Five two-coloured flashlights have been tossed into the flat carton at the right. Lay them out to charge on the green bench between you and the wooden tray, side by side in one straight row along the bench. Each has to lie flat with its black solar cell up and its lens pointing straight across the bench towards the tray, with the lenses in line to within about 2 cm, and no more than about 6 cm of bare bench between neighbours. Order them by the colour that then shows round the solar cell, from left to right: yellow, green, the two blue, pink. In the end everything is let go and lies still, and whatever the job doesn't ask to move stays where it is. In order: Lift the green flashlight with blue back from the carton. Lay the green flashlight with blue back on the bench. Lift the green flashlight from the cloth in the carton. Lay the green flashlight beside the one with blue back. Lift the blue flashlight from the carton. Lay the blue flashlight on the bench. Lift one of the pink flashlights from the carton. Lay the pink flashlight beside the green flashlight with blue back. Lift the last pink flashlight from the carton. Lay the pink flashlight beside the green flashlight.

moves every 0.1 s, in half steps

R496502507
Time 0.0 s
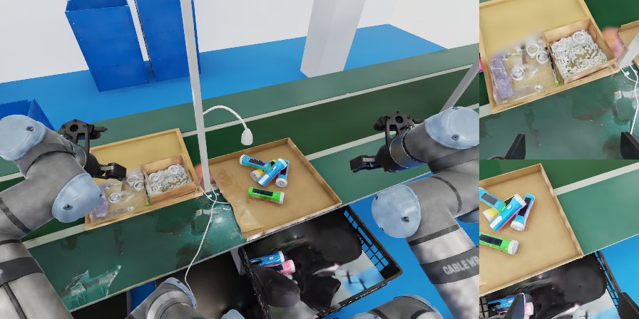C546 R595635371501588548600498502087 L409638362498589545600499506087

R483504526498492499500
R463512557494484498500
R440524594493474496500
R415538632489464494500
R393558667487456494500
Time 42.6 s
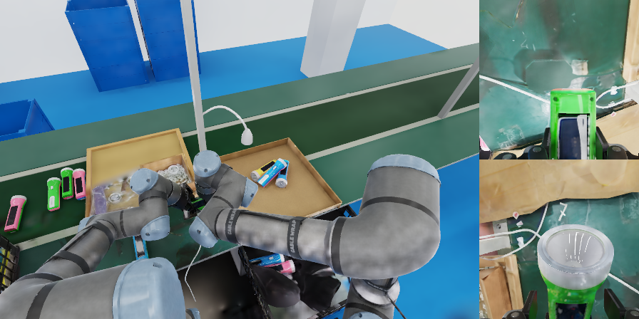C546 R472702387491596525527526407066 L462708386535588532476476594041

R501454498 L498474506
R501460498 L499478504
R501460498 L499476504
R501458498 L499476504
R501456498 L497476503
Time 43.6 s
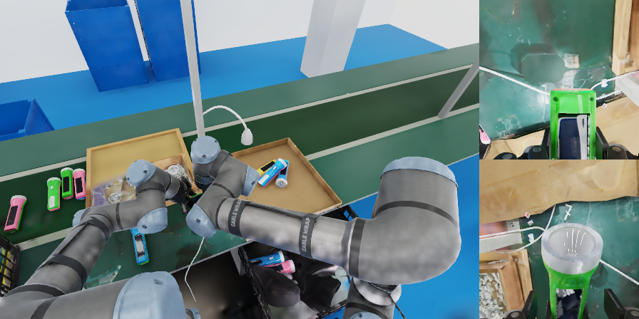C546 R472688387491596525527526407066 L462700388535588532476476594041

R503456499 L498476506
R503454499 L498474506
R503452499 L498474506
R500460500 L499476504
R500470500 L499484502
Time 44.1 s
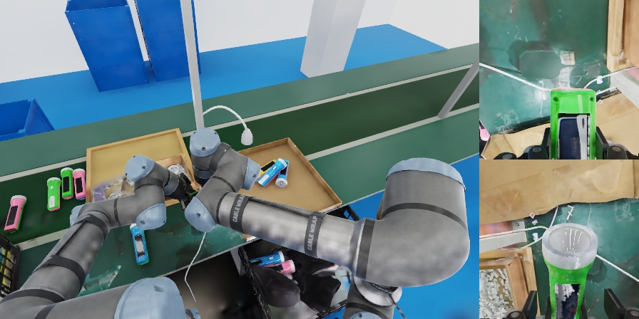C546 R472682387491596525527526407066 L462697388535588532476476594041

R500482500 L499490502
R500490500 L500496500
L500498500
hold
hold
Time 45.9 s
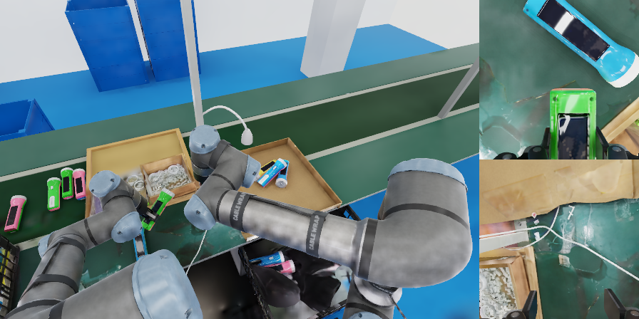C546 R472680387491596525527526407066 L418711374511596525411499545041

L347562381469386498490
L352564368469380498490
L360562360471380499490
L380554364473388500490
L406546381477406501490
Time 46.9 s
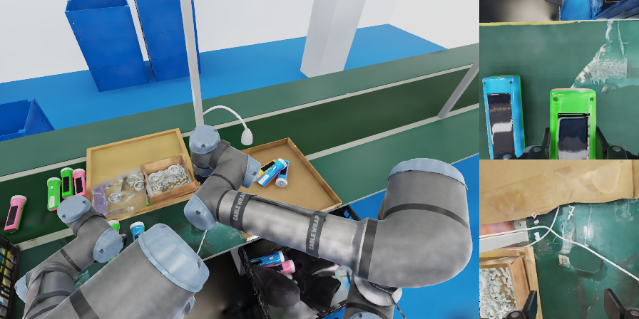C546 R472680387491596525527526407066 L390723347497600507407500463041

L500504494
L501504496
L501502496
hold
hold
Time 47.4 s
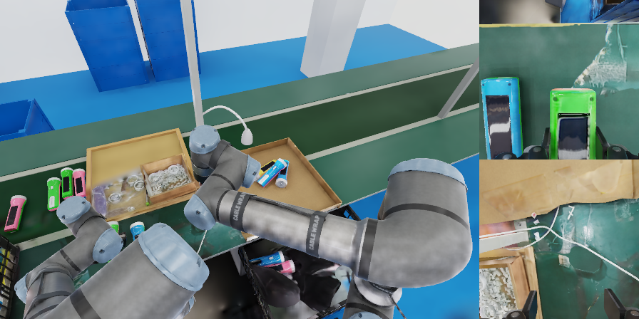C546 R472680387491596525527526407066 L390723346498600506408500462041

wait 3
L499512502
L499524502497498501490
L499536502
L499544502
L499548502496498501490
L499550502
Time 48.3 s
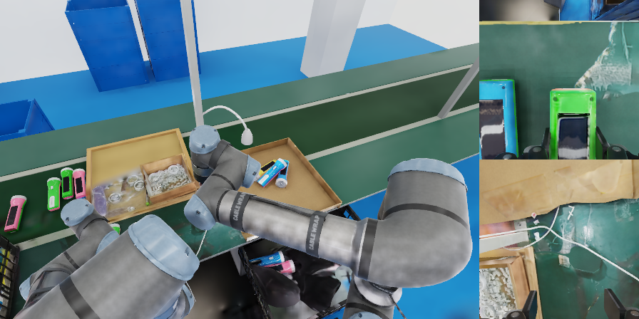C546 R472680387491596525527526407066 L390728346497600505408499461041

L500550500496498501490
L500542500
L502534501
L502528501
L502522501498500499519
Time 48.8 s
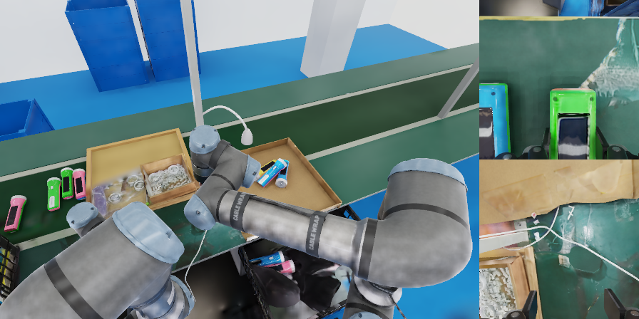C546 R472680387491596525527526407066 L390734346497600504408498461041

L500518500498500499519
L500512500498500499519
L500508500500500500519
L502504501500500500519
L502502501500500500505
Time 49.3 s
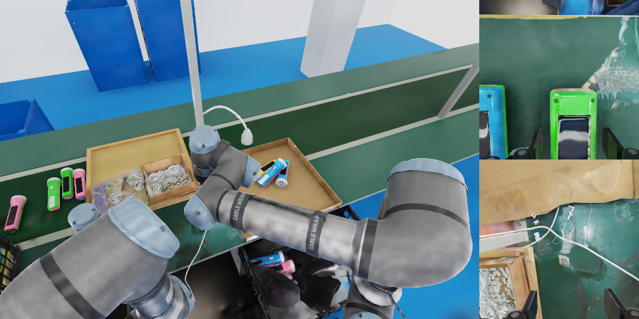C546 R472680387491596525527526407066 L390735346497600503408498461059

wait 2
L500490500
L500476500
L500464500
L497454503
L497450503
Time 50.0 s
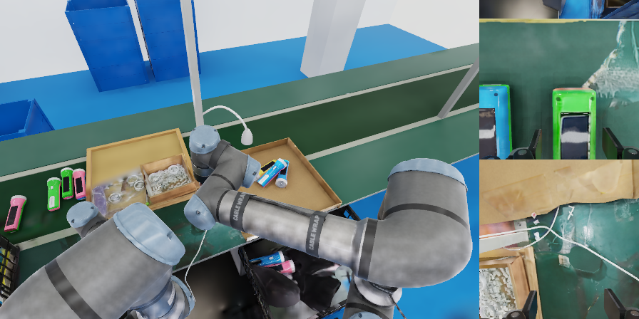C546 R472680387491596525527526407066 L390733346497600503408499461059

L497448503
L497452501
L497462501
L497474501
L497484501
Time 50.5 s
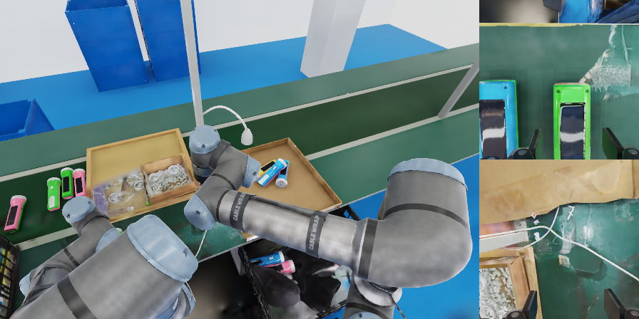C546 R472680387491596525527526407066 L390727346497600503408499461059

L497490501
L497494501
L497494501
L497496501
hold
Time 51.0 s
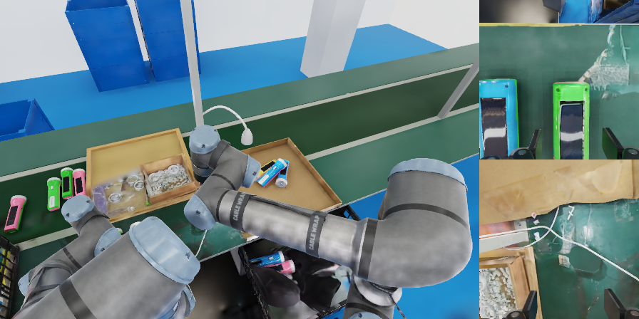C546 R472680387491596525527526407066 L390726346497600503408498461059

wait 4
R510506503500498500500
R537518514500492500500
R575534527500484500500
R620552539499474502500
R654564544499466502500
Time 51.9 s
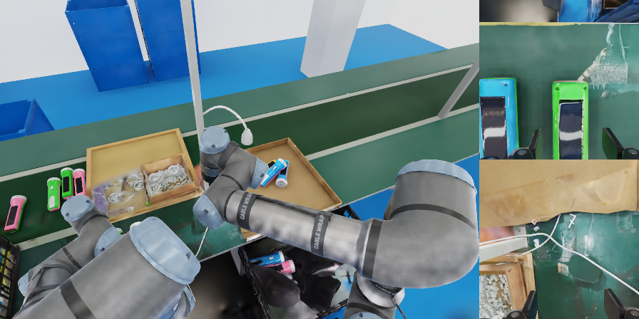C546 R480683390489596524532526409066 L390726346497600503408498461059

R677572543501462503500
R682574534503460503500
R669566523503464503500
R634552514503470503500
R590536506504480501500
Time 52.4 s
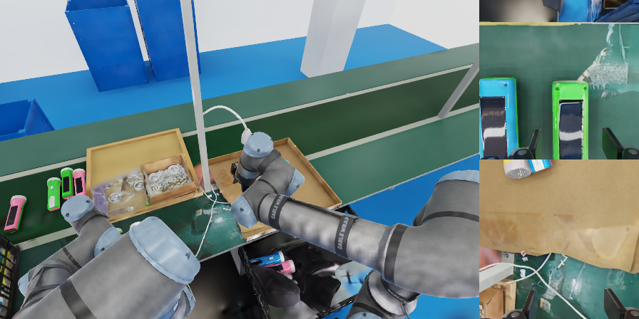C546 R504693395484596522548528417066 L390726346497600503408498461059

R554522503502488501500
R529512501
R515506499
R509502499
R504500499
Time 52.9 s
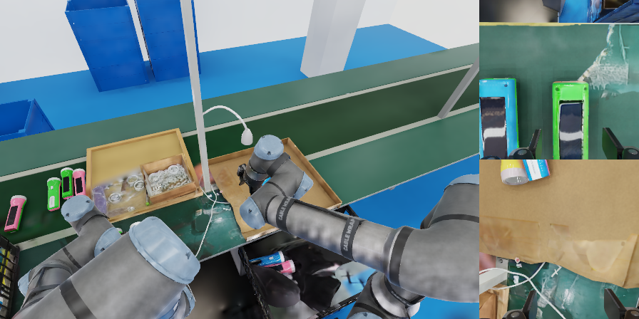C546 R509695395482596522552528419066 L390726346497600503408498461059

hold
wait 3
R503504509
R513516538502494501500
R532534578504486501500
R553554622508478502500
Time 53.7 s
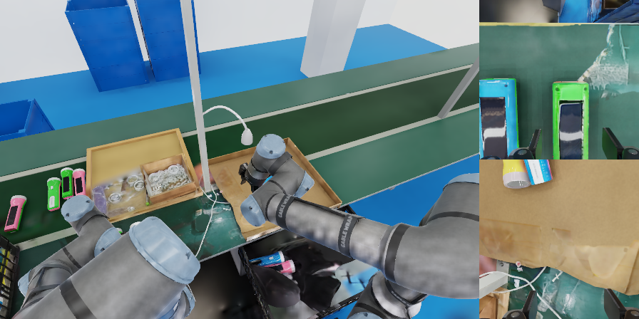C546 R511697399482596522553529420066 L390726346497600503408498461059

R582576661510470503500
R610594687513466504500
R632604696516464503500
R610584653514472502500
R616582641515474501500
